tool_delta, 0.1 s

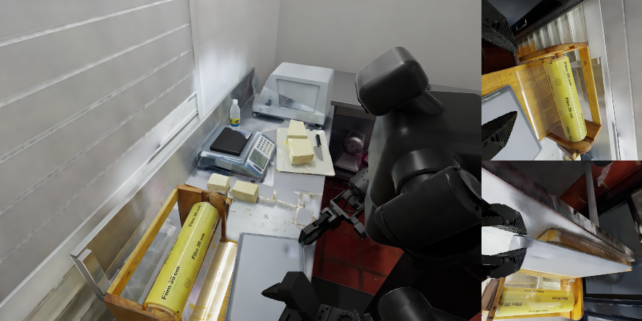R 236 842 606, -79 46 -40, -41 -89 -20, 25. L 19 629 267, -68 59 44, 56 2 83, 95. Camera 888, 1 61 79, 100 -1 0

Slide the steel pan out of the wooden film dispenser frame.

R483476459501501499475
